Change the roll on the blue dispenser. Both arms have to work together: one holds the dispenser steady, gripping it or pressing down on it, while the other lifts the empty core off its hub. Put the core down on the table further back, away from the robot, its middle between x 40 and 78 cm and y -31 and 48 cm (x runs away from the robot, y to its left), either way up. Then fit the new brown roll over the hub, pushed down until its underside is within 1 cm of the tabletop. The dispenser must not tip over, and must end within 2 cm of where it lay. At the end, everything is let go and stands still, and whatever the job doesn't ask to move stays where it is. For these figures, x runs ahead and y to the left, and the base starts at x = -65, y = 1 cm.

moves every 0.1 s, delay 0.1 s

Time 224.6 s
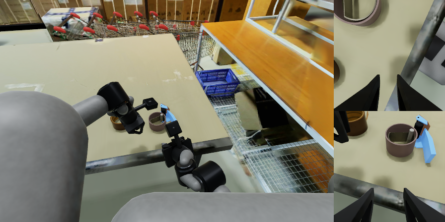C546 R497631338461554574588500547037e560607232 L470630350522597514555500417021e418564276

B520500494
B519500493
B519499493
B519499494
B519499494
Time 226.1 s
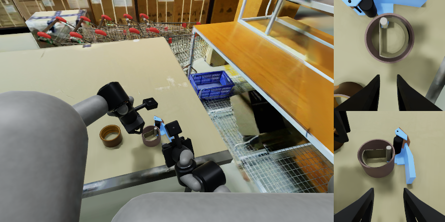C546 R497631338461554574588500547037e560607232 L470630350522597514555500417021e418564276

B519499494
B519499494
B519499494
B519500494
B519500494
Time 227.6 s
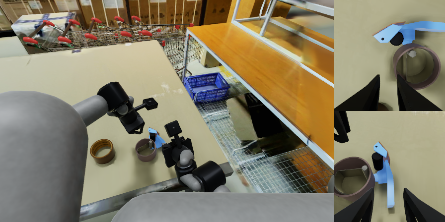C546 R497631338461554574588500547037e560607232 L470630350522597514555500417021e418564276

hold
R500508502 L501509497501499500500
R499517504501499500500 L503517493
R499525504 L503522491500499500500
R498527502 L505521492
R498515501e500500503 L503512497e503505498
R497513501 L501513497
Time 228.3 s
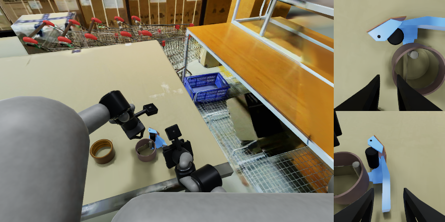C546 R498639340461553575588499547037e560608232 L470636348521597516557501418021e418568274

R497515503 L501513498
R498517503 L502516497
R498513503 L502517496
R498507503 L502513497
R499504501e502499504 L502508498e502502500
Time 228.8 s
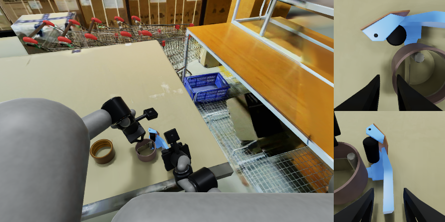C546 R497645341461553575588499547037e559608233 L470642348521597516557501418021e419570273

R498503501 L502507498
R499504501 L501506498
R500504499e501499501 L502504498e501501500
R500503500e498499499 L502505498
R500502500499500500463 L502504498500500500478
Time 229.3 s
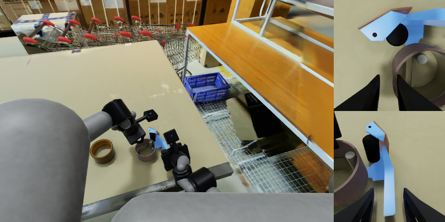C546 R496647342460553575588500547037e559608234 L469644348521597516557501418021e420571273

R500502500499499500463 L502503498500500500478
R500502498499499500477 L502503497499500500491
R502502499500500499489 L500503498
R501502499500500499489 L500502498
R502502499499500499489 L499502498
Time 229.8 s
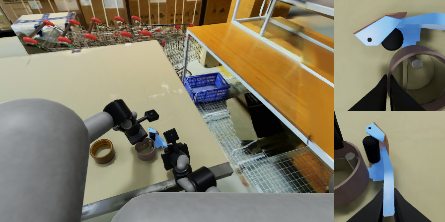C546 R496646342459553575588501548012e558608235 L471644348521596516557501418004e420571274

R501502499 L499502498
L499502498
L499502498
L499502498
L499502498
L500502498
L499502498
L499502498
R501502499 L499490498
R501502499 L500478498
L501465498
L501457501
L493460508501499500497
R502501501 L489466514
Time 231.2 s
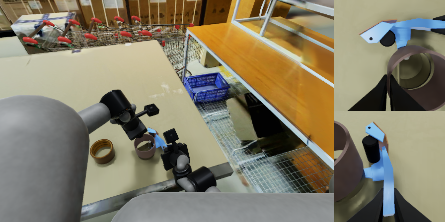C546 R495646342459553574588501548012e558608235 L471633347521597515557500418004e418566275

R502501501 L474480528501497501497
L463491542501495502497
L454497552502494503497
L458495553503495502497
L462497552503496501497
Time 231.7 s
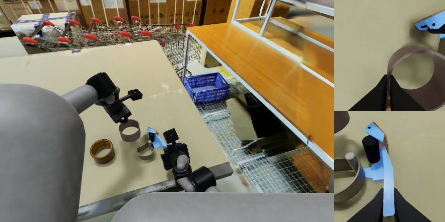C546 R495647342459553574588501548012e558608235 L452629364515597517563504423004e418559280

L461501551502496501497
L474514539502497500497
L487523528502498499497
L501524514
L505521505
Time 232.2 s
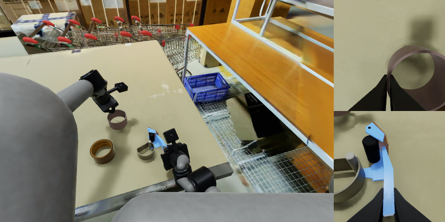C546 R495647342459553574588501548012e558608235 L435638381511597520568507427004e427561290

L505510505
L502505505
L502502504
L502502503
L503501502
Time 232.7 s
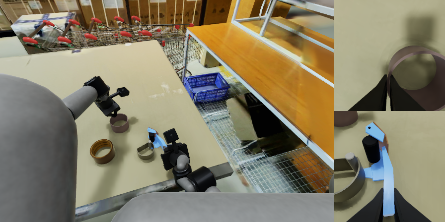C546 R495647342459553574588501548012e558608235 L436644382512597519568506427004e430564291

L503501502
L503500501
L503500501
L503500501
L503500501
L503500501
L503500501
L503500501501500500519
L503499501501500500519
L503499500500500499515
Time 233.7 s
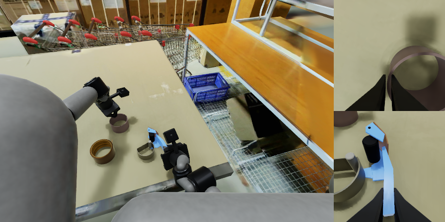C546 R495647342459553574588501548012e558608235 L436645382511597520568507427013e430564291

L501496502
L500495503
L500496502
L500497502
L499485501
L500474501
L496464491
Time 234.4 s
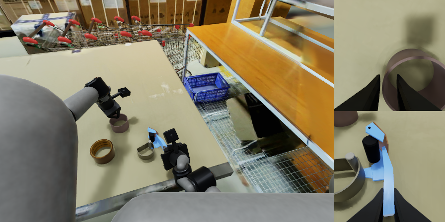C546 R495647342459553574588501548012e558608235 L438642383513597520568506427021e429564290

L490462479
L481481456498500500513
L475497441497499499513
L470512429495498499507
L470511430496498499500
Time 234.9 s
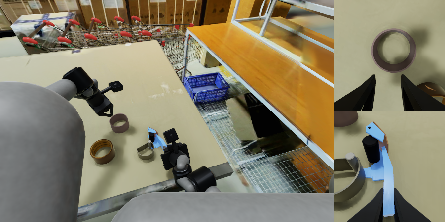C546 R495647342459553574588501548012e558608235 L434628367517596521567504426032e415554277

L476508443
L479509452498500501500
L486513467
L491515480498500500500
L495509492
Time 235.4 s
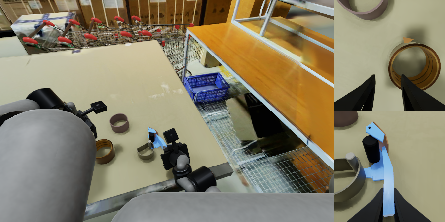C546 R495647342459553574588501548012e558608235 L425632345518597519567501426032e405543262

L498505495
L497502497
L497502498
L498502498
L498502498
L498502498
L499501498
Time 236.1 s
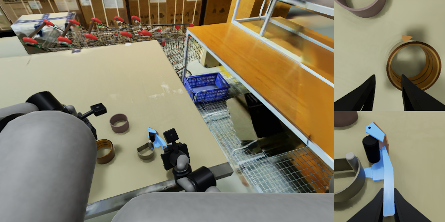C546 R495647342459553574588501548012e558608235 L425633344519596519567501426032e405543261

hold
hold
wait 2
L502508502
L504517504
L505521502
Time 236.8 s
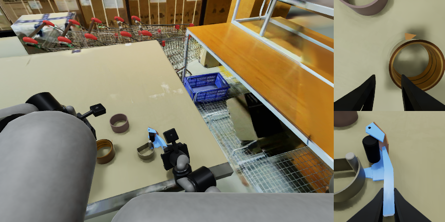C546 R495647342459553574588501548012e558608235 L424635345518596520568503426032e405544261

L506521498
L502517498
L501514499
L502511499
L502508499
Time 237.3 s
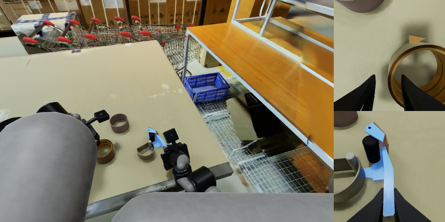C546 R495647342459553574588501548012e558608235 L425644345518597519568502427032e407552262

L503505500
L502504500
L501502499499501500467
L502501499499501500467
L501500500499500500482
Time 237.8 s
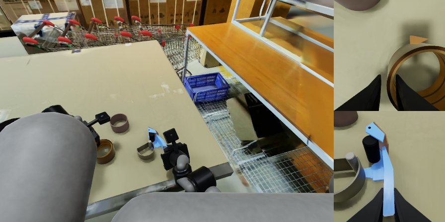C546 R495647342459553574588501548012e558608235 L425646345518597518568501426013e407554262

L501499501500500500493
L501499501500500500493
L501499501500500500493
hold
hold
hold
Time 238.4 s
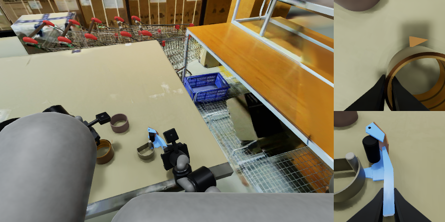C546 R495647342459553574588501548012e558608235 L425646345518597518568501426008e407554262

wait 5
L500488500
L500476500
L500457500
L496443505
L511445508505502505493
L529456506507503507493
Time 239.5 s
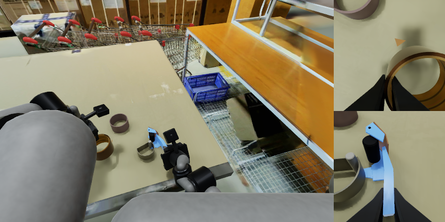C546 R495647342459553574588501548012e558608235 L428635343521597516568497426008e405545262

L552475502507505507493
L560489500507505508493
L567493502509506508493
L568491503509506507493
L559488507509505506493
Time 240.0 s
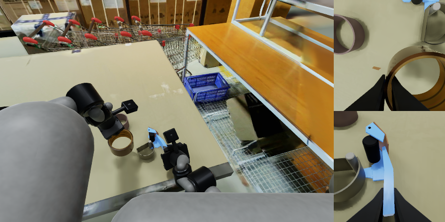C546 R495647342459553574588501548012e558608235 L454624343506596526561517422008e409552267

L551487508509505505493e523520527
L535496507507503504493e518509521
L522504506505502504493
L507510505503500503493
L502513503
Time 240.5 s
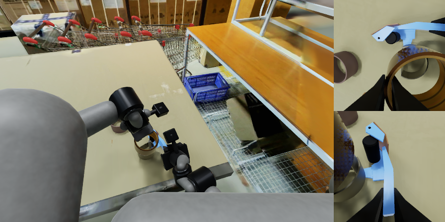C546 R495647342459553574588501548012e558608235 L474624345502594535554528421008e418563276

L497510504
L498508501e499493502
L499505500e499491503
L498501502
L496496506
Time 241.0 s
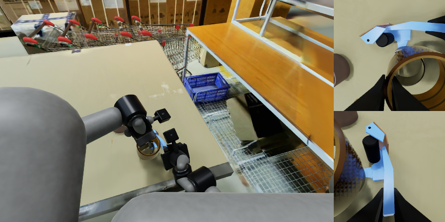C546 R495647342459553574588501548012e558608235 L475630344502594534554528420008e419564277

L497497504
L497497504
L497497504
L497497503
L498497503
L498497502
L499497502
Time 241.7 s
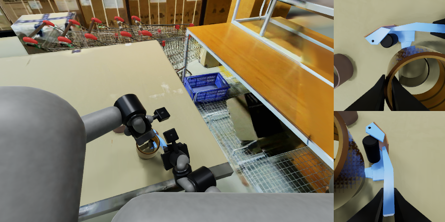C546 R495647342459553574588501548012e558608235 L475630345501593536554529421008e419563277

L499498500
hold
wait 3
L499502500
L498505500
L498507501
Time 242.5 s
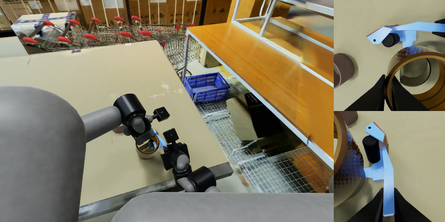C546 R495647342459553574588501548012e558608235 L474630345501593536554530421008e419563277

L497509500500500500493
L498508500
L498507500
L498508500
L498507502
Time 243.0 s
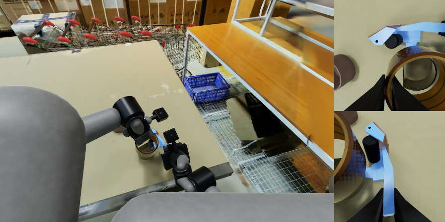C546 R495647342459553574588501548012e558608235 L473632347501593537554531422008e419563277

L498507502498500498493
L498507502496500497493
L498506503495500497493
L497505505495500497493
L499504504495501496493e500489506
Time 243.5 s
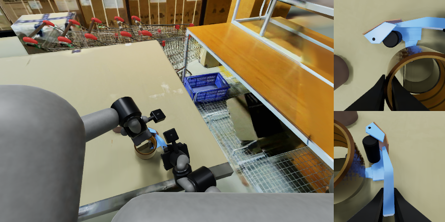C546 R495647342459553574588501548012e558608235 L472636347504595531556524420008e419562278

L498505503495501497493e500490505
L499505502495500497493
L498506502496500497493
L499505501497500498493
L499505501497500498493
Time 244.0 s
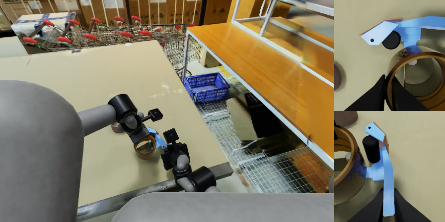C546 R495647342459553574588501548012e558608235 L471639348510597524556514419008e419559280

L499506501497500498493
L499507501497500498493
L499507501
L500508500498501499493
L500508500497501499493
